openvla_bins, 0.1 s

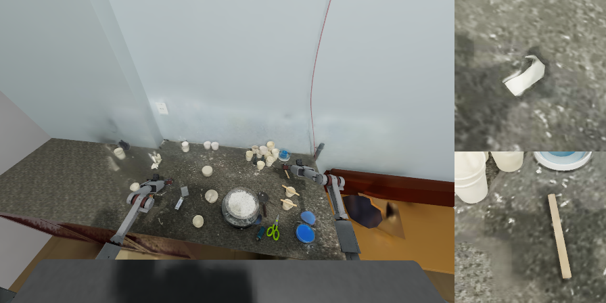R 393 86 964, -1 -10 99, 100 4 2, 78. L -385 168 949, 1 -8 100, 100 0 -1, 78. Base. Camera 910, 0 -69 -73

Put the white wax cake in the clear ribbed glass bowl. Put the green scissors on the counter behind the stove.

131 132 126 125 131 132 253 133 130 128 127 133 133 255 128 128 128
